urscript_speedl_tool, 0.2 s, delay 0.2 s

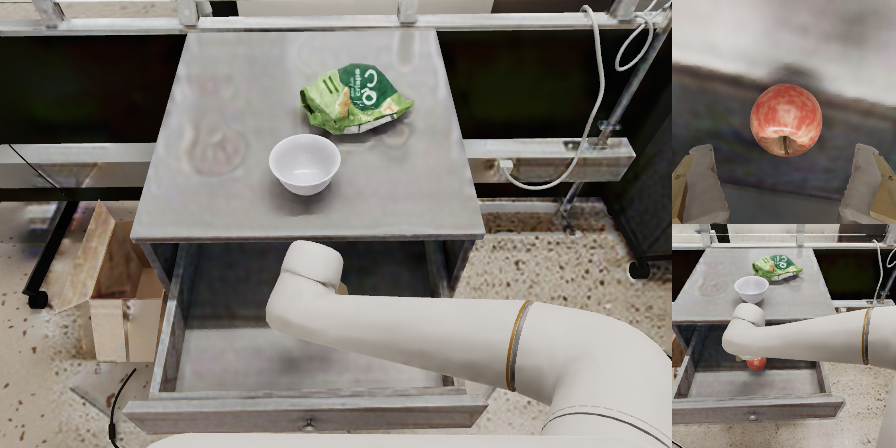R -46 806 427, 0 93 38, -98 8 -19, 109. Camera 1149, 0 80 60, 100 0 0

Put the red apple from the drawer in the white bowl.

speedl(in_tool([0.003, 0.002, 0.007, 0.00, 0.00, 0.00]), a=5)
rq_move(86)
